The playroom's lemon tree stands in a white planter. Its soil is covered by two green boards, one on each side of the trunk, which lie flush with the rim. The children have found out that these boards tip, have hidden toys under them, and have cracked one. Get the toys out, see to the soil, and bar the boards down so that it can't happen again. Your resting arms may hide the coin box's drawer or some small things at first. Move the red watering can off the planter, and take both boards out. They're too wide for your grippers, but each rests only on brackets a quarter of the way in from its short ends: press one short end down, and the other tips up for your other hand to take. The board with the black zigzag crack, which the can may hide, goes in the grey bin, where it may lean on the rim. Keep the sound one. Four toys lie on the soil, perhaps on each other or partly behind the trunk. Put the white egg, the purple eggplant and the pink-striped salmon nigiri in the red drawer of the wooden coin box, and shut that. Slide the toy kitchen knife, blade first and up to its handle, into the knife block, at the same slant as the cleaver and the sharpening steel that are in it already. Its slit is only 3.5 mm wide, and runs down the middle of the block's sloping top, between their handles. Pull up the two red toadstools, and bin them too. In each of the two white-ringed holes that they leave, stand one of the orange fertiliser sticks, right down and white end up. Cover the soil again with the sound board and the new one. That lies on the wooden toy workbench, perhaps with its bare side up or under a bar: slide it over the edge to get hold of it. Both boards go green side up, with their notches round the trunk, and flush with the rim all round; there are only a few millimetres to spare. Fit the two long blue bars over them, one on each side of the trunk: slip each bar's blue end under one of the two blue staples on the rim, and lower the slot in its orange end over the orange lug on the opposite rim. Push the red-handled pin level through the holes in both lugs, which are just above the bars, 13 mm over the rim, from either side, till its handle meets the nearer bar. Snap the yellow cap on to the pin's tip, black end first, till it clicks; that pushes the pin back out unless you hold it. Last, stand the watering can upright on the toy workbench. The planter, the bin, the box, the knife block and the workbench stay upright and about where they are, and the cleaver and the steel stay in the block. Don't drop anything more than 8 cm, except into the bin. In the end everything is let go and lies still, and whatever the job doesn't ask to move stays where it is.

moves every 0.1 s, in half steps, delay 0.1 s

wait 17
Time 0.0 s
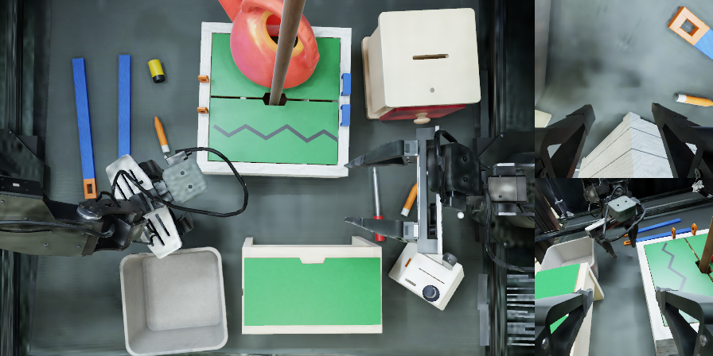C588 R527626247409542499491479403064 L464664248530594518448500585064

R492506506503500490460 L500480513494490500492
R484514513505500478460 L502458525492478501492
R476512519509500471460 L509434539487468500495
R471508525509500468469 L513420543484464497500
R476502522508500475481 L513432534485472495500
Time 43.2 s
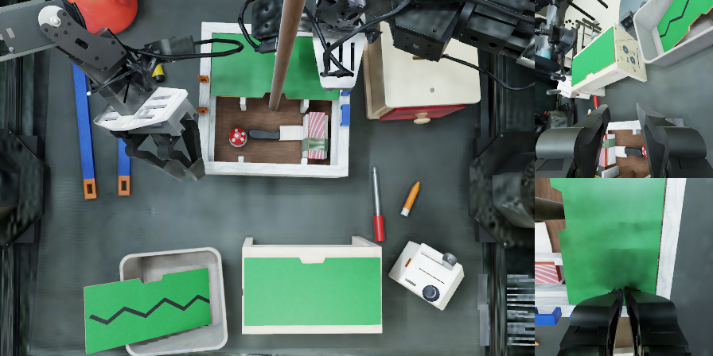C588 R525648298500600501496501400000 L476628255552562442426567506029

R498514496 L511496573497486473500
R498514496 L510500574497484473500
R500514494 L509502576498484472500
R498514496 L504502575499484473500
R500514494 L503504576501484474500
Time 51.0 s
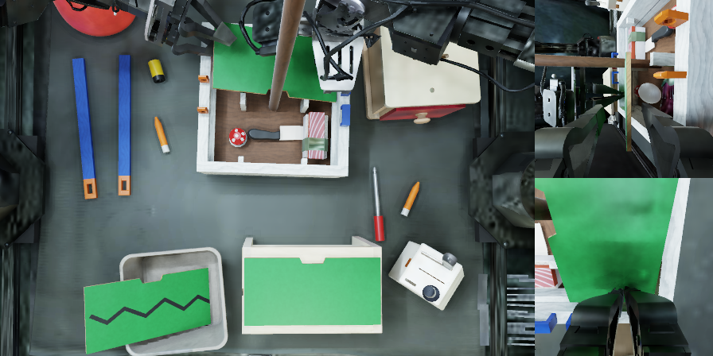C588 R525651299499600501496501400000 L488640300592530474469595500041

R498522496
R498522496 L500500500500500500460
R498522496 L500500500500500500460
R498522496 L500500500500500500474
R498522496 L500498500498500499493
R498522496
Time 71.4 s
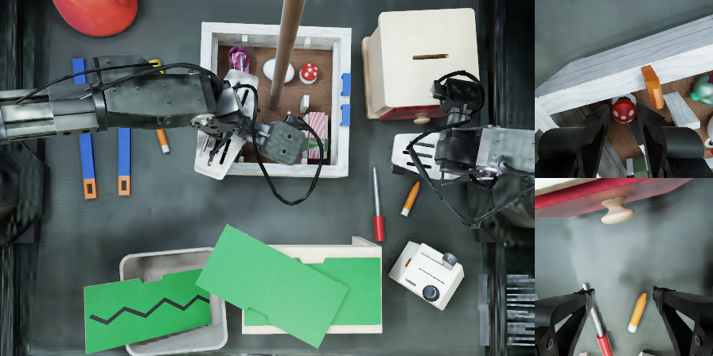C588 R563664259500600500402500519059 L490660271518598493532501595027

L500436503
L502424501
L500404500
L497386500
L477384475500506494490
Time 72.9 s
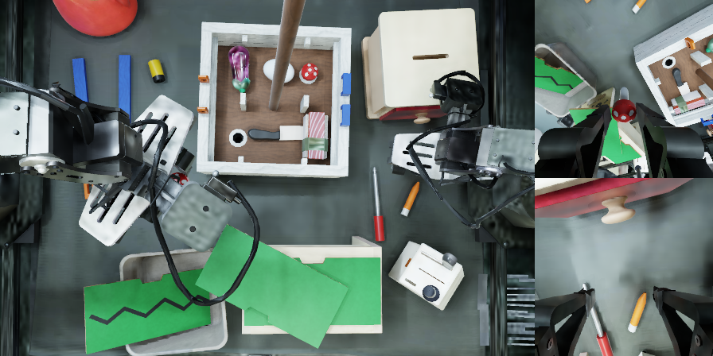C588 R563664259500600500402500519059 L473621250525595482552503585027

L457496442493518496490
L453494428492520493490
L466498447494514495490
L475514447494516495490
L477528441494518495490
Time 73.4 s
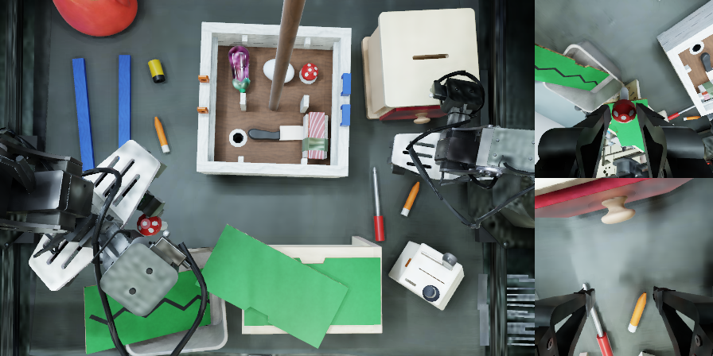C588 R563664259500600500402500519059 L466618238527593475562503578027

L474536425494520495490
L480528446495514496490
L486536451495514496490
L490548447494514495490
L489558436494516495490
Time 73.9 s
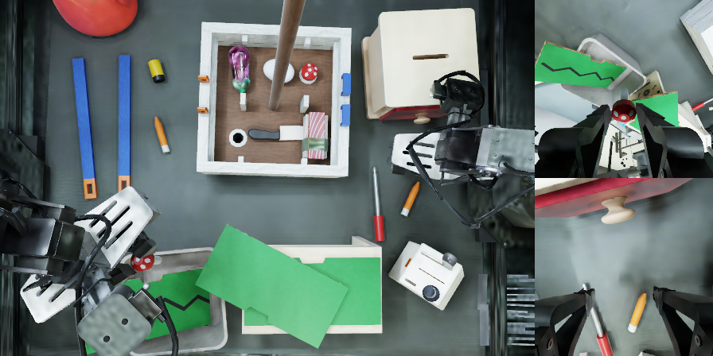C588 R563664259500600500402500519059 L463624226528590468571502570027

L491544452496512499490
L492548454496512499490
L492554451496512499490
L490556447496514499490
L489550454496512499490
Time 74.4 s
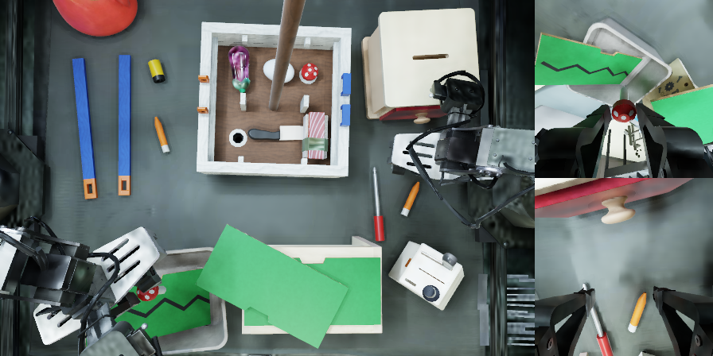C588 R563664259500600500402500519059 L462632214529588462578501562027

L492536472497506500490
L493532478499506502490
L493532481499506502490
L491530479499506502490
L492528482
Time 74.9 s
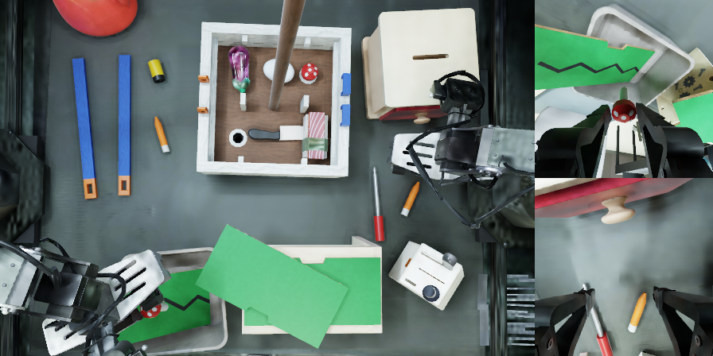C588 R563664259500600500402500519059 L462637207529586458582500557027

L492526485500504503490
L492524488
L492524491500504503490
L492522491
L492522491
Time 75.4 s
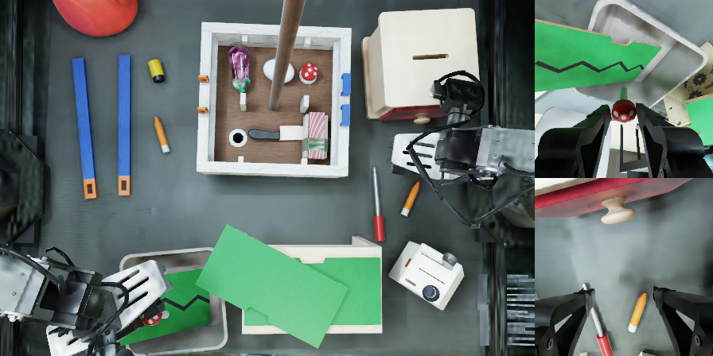C588 R563664259500600500402500519059 L461640204529585457584500555027

L494520492500502503490
L493518496
L493516499
L492516501
L492514501
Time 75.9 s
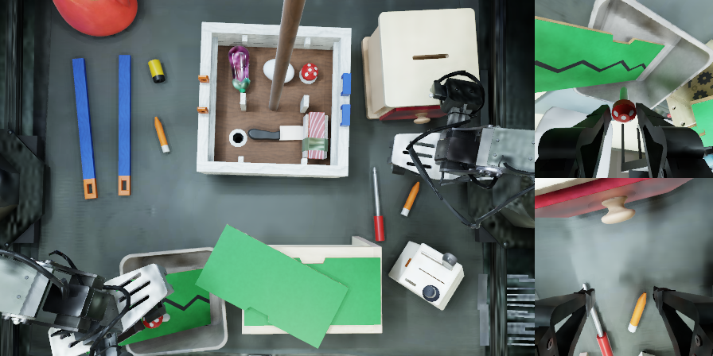C588 R563664259500600500402500519059 L461641203528585456584500554027

L492514501
L493512499
L493512502
L493512502
L493512502
L493514502
L493514502
L494510500
L496510502
L494510500
L497508500
L497508500
L497508500
L497508500
L497508500
L496506502
L496506502
L497504500
L497504500
L497504500
L497506500
L497506500
L497504500
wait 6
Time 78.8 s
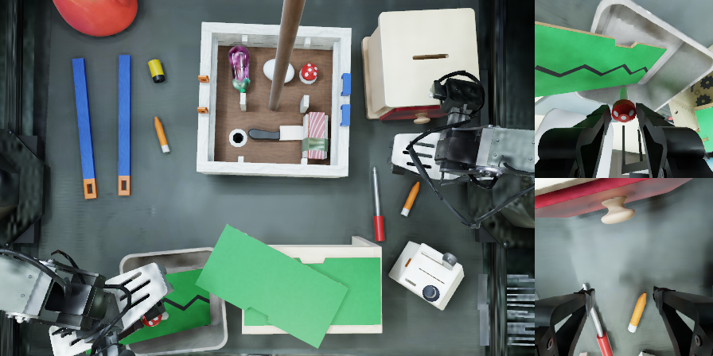C588 R563664259500600500402500519059 L461642203527586456584501554027

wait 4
L500500500500500500516
L500500500500500500516
L500500500500500500513
hold
L496478507502496501500
L490456515503490505500
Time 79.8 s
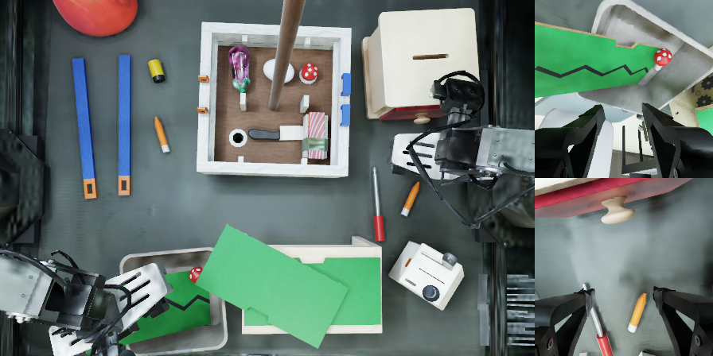C588 R563664259500600500402500519059 L460643203527586457584502554041

L483450533508480509500
L479454546511470512500
L476462553514466515500
L475464557514466515500
L475466557515464516500
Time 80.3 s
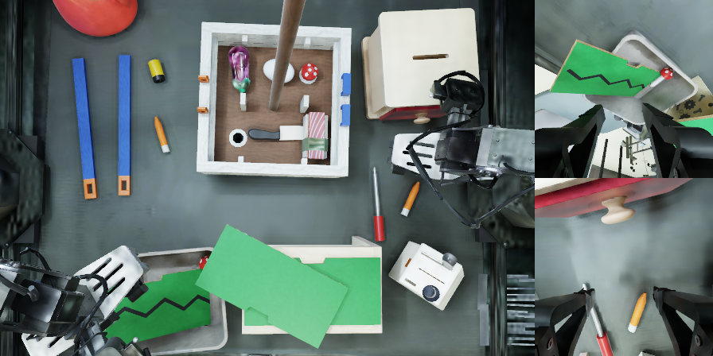C588 R563664259500600500402500519060 L454637211522592468571507570041

L475466560517464514500
L475466563517464514500
L475466563514462515500
L475466563514462515500
L475468560514464515500
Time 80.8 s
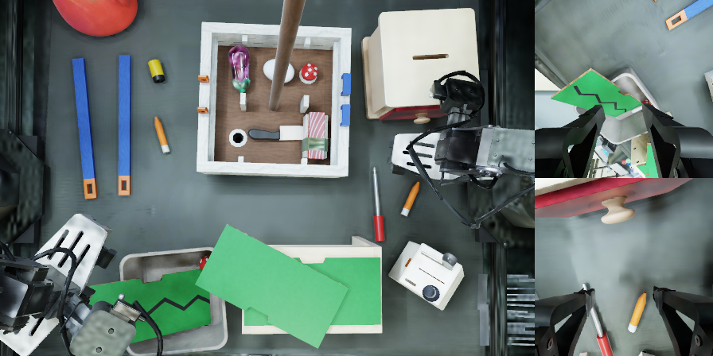C588 R563664259500600500402500519060 L445632222514598483548508587041

L486476544511476509500
L490478539509478508500
L490478536509478508500
L490478536508478507500
L494480532507480504500
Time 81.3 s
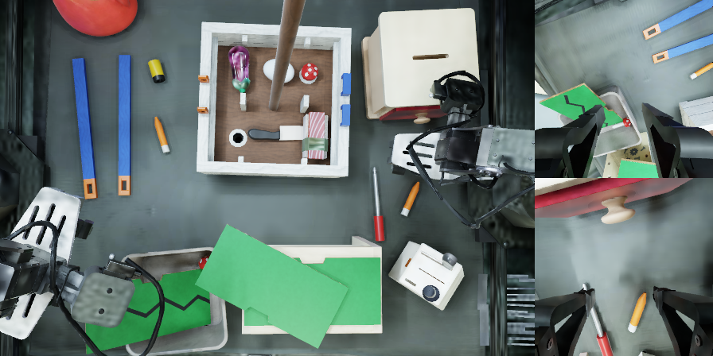C588 R563664259500600500402500519060 L440629231506600493531505595041

L499484523504486501500
L500484518504490501500
L500486518504490501500
L499486520504490501500
L500486521504490501500
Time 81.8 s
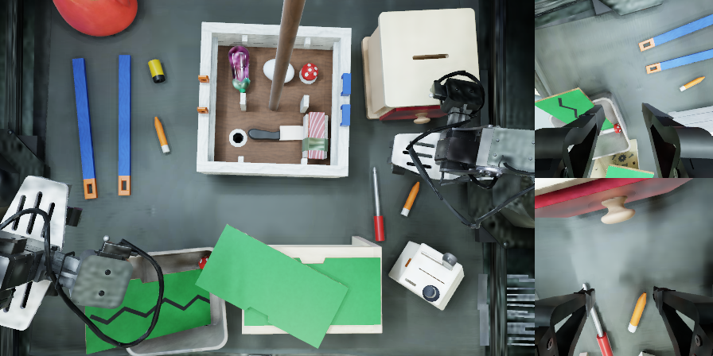C588 R563664259500600500402500519060 L438628234502600496523503597041

L502486520504488501500
L500486518504488501500
L501486517503490500500
L504488514503494497500
L507488511503496497500
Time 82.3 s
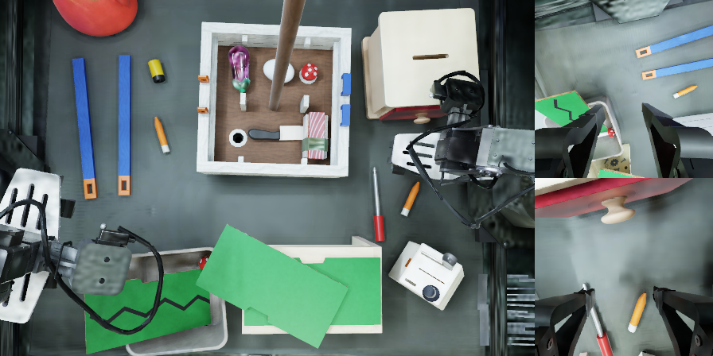C588 R563664259500600500402500519060 L436627236500600498518502598041

L508490509
L506492508
L506492508
L508492507
L506492508
L506492508
L506492508
L508492507
L508492507
L506494505
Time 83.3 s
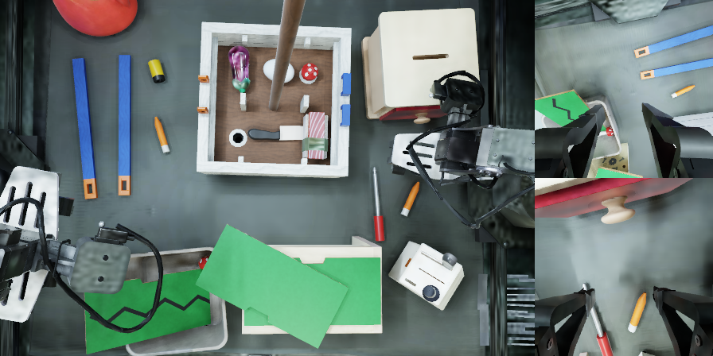C588 R563664259500600500402500519060 L437626237500600498517501598041

L505494507
L505494507
L503496505
L503498503
L503498503
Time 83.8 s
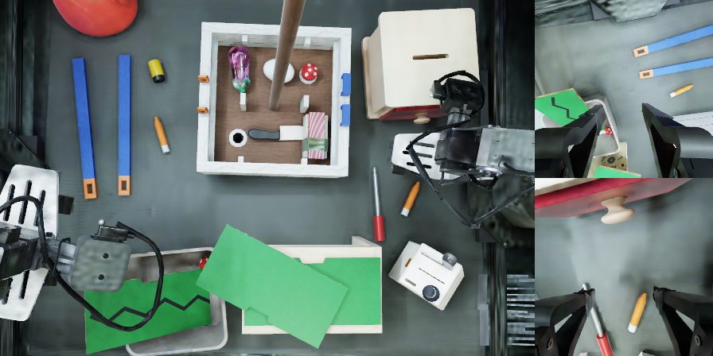C588 R563664259500600500402500519060 L437625237501600499517501599041

L503498503
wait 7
R500504494500498500500
R498506490502496501500
R498508487502494501500
R499508486500492500500
R502508491
R501504496
R501504498
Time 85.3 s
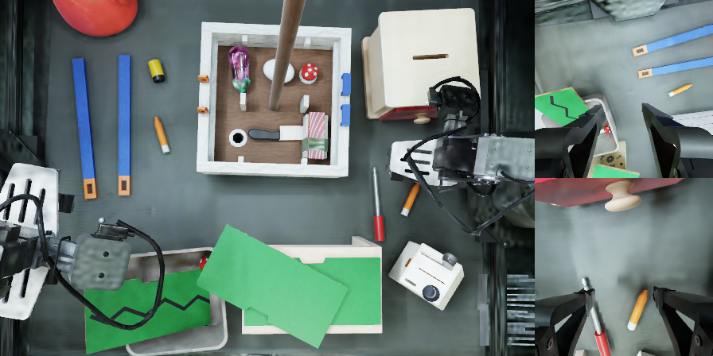C588 R562665257500600501401500516060 L437625237501600499516501599041

hold
hold
R503502497
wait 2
R501502493500496500500
R499502489500494500500
R499500486500492500500
R499500486500492500500
R499500492
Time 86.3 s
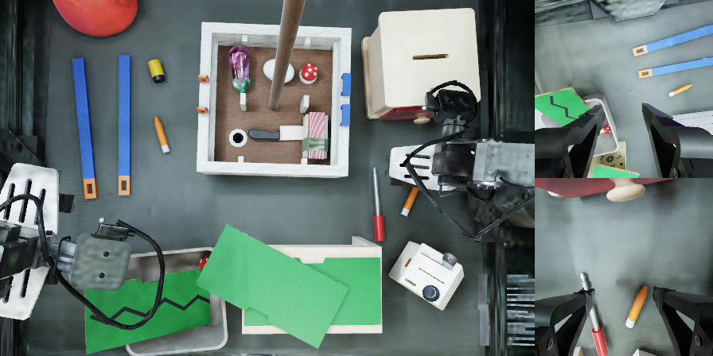C588 R562665255500600500401500512060 L437625237501600499516501599041

hold
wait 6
R500500497
R498500493500496500500
R500500487500494500500
R499500486500492500500
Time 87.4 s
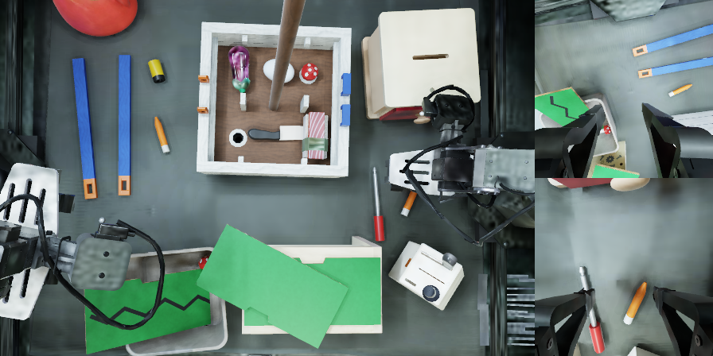C588 R562665253500600500400500509060 L437625237501600499516501599041

R499500492
hold
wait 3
R498498496
R499498492500496500500
R500500487500494500500
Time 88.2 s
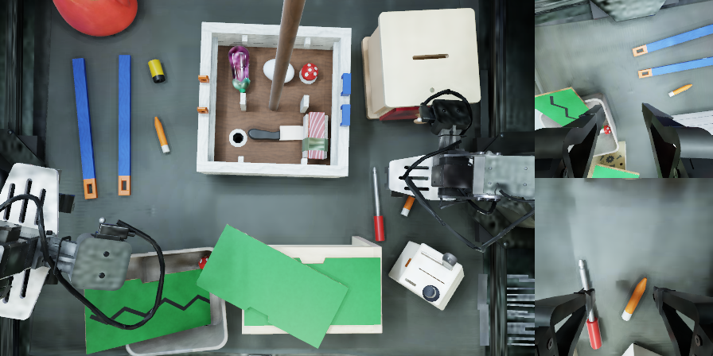C588 R562665252500600500400500505060 L437625237501600499516501599041

R499498486500492500500
R499498492
hold
hold
hold
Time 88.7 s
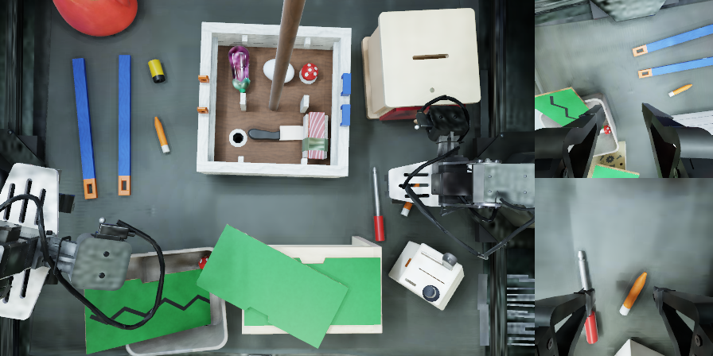C588 R562665250500600500400500502060 L437625237501600499516501599041

hold
R498498496
R498498490499496502500
R498498487499494502500
R499500486500492500500
R498500490
R498500496
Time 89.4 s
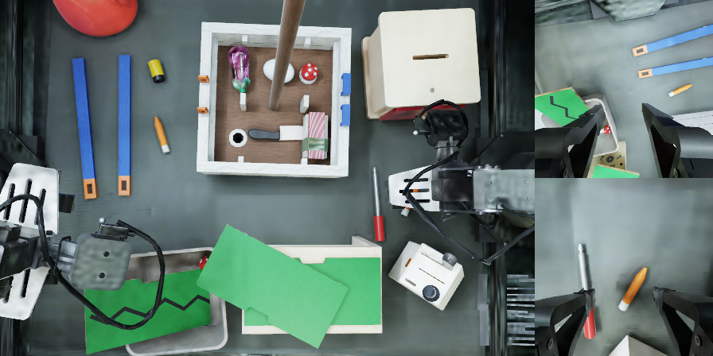C588 R562665248500600500400500498060 L437625237501600499516501599041

hold
hold
R497500516499510502460
R495500530499518502460
R498500543500524500460
